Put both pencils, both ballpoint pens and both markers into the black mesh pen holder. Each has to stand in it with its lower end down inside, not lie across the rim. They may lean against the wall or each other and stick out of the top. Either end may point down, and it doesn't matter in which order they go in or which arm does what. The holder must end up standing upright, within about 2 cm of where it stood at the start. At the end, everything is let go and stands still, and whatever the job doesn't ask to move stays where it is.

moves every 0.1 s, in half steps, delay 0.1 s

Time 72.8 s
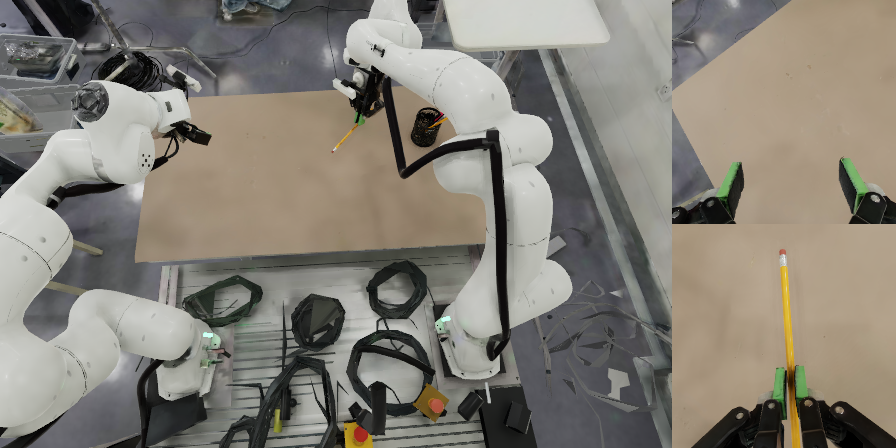C566 R521740444486594469432513572006e574652353 L410703406514586549587513452080e382634258

R679418538534540447494e522434428
R706398533538548446494e532428415
R709392521540550452494e540436414
R690402509536544462494e543448422
R649428497529534473494e540462434
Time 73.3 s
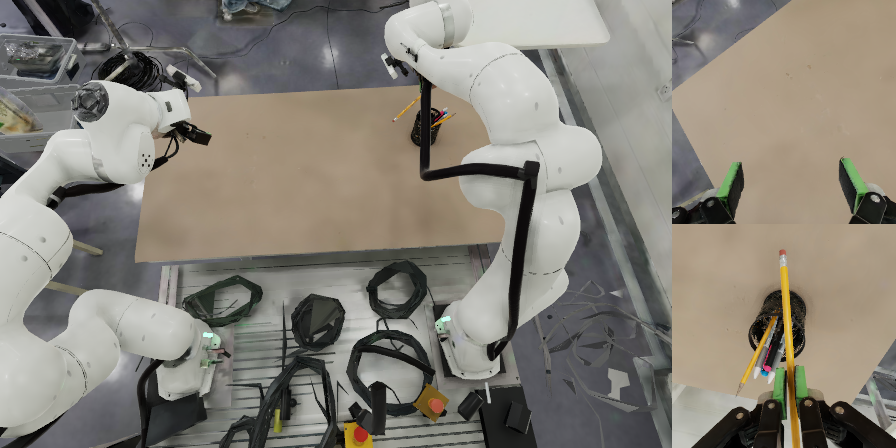C566 R568716452519598497471508595006e580639338 L410703406514586549587513452080e382634258

R587462494518522484494e527478461
R530490499507508493494e508494487
R500502502
R496502504
hold
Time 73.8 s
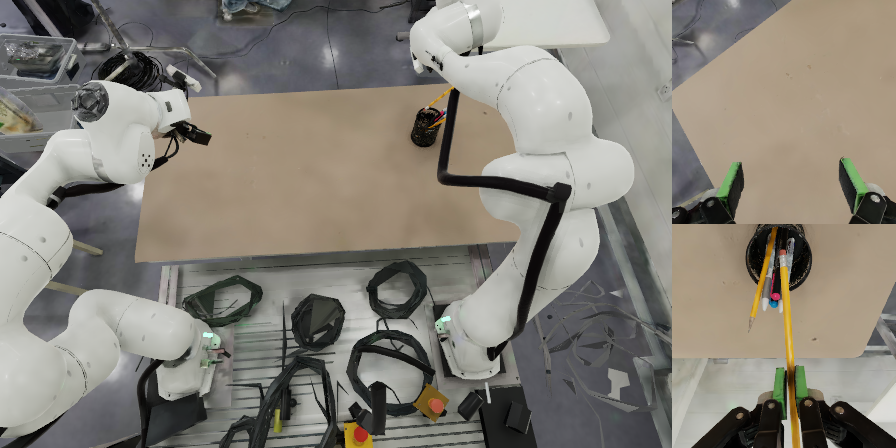C566 R584708451529596504484500599006e585635330 L410703406514586549587513452080e382634258

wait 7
R500506500499510490494
R500512498500520478494
R490522497499522472494
R484526496499522474494
R484530496499524476494
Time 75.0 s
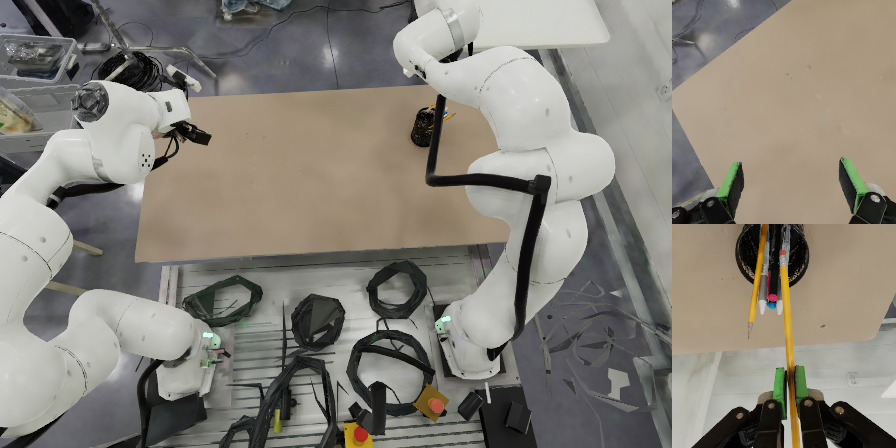C566 R583712451544590500497501600006e580638335 L410703406514586549587513452080e382634258

R478536498499522474494
R472542495499520476494
R472542495500518480494
R480542500499512488494
R484546502499508492494
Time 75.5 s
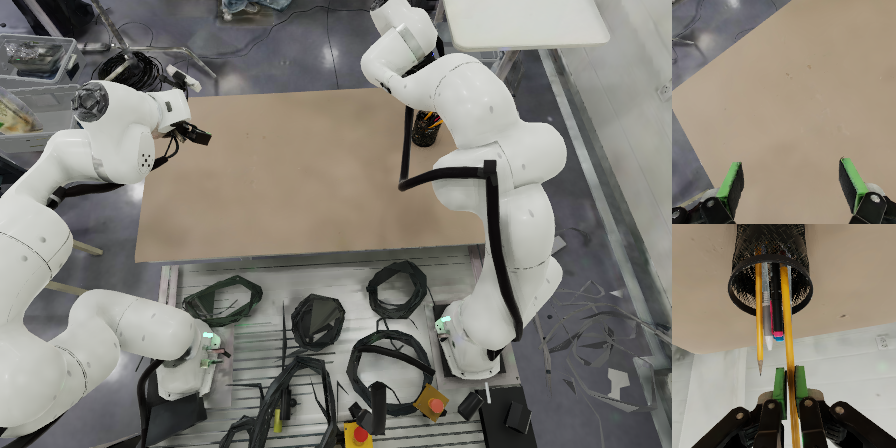C566 R576724450561579489517500599006e569646343 L410703406514586549587513452080e382634258

R488538501
R492526499
R496508500502500502524
R498504498500500502524
R494484499500500500524
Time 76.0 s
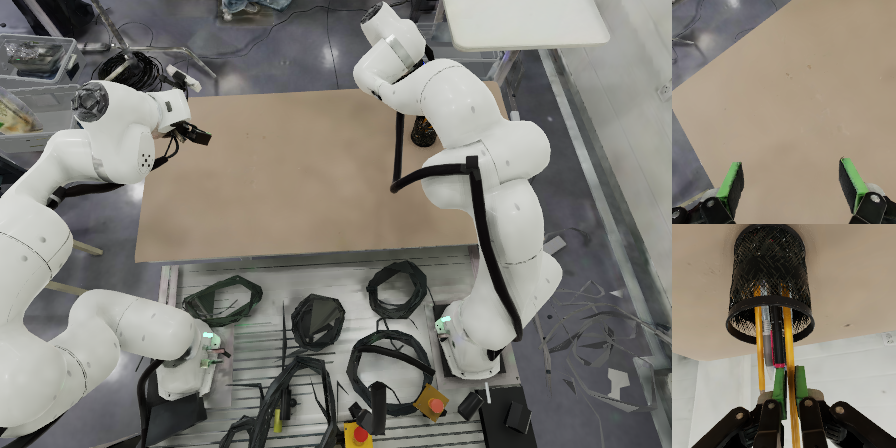C566 R575730450562577488519500598007e566649346 L410703406514586549587513452080e382634258

R486466498500500500520
R474432501500500500511
R465414504
R455398507498500502540
R449400508498500502540
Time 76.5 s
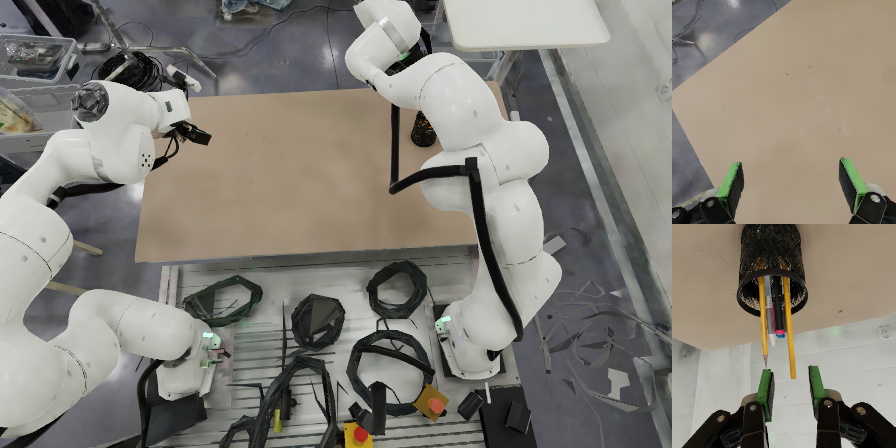C566 R568712451562578489518499598032e564651347 L410703406514586549587513452080e382634258

R453418509498500500540
R461434508498502500539
R481470506498502500530
R496492504498500502522
R502504498498500502513
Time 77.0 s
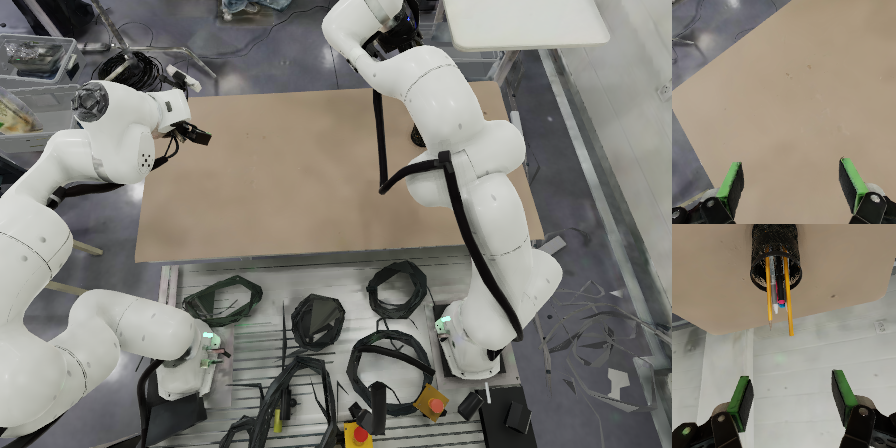C566 R560699453562577488519500598074e560658352 L410703406514586549587513452080e382634258

R500500498500500502505
hold
hold
hold
hold
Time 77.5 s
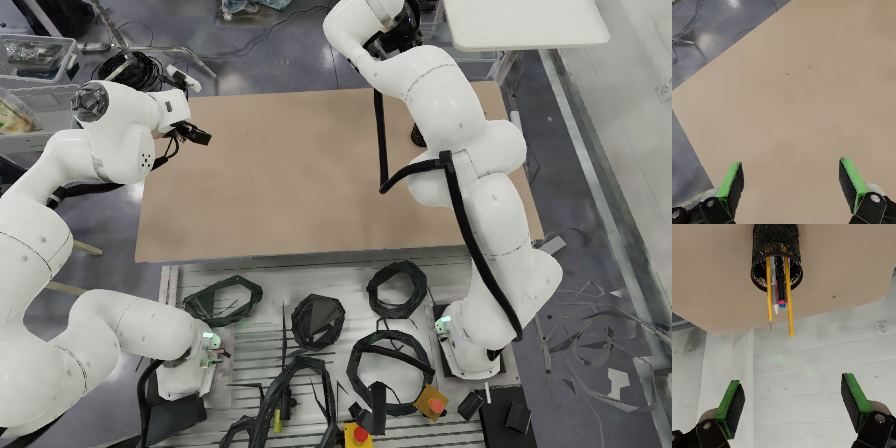C566 R560699453562578488519500598079e560658352 L410703406514586549587513452080e382634258

hold
hold
hold
hold
hold
